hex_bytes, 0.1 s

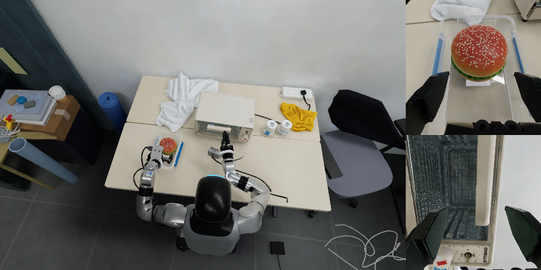R 122 996 529, -11 5 99, -1 -100 4, 67. L -183 1062 465, 23 58 78, 96 -2 -27, 82. Camera 1131, 1 88 47, 100 -2 0

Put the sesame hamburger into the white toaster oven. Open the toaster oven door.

7E47FC8467FB80A7FF5517C87FE86480C7FC801000
